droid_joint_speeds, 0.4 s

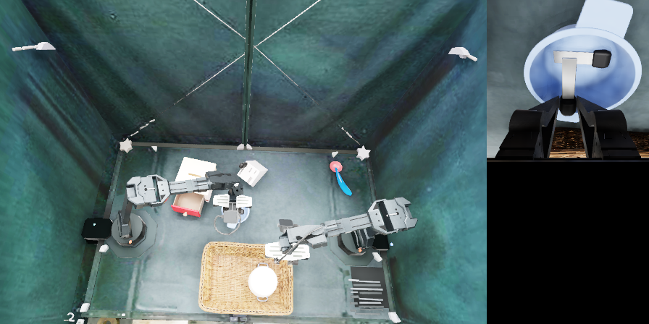R joints 10 -6 21 14 74 99, -118 -157 134, -22 0 -97, 0 100 0, 30. L joints 18 22 -3 -19 80 113, 73 44 62, -35 3 -94, 1 -100 -3, 19. Camera -281 14 1317, 43 -1 -90, 4 -100 2

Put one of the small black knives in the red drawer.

[0.00, 0.00, 0.00, 0.00, 0.01, 0.01, 0.46, 0.09, -0.47, 0.46, -0.01, -0.25, -0.49, 1.00]
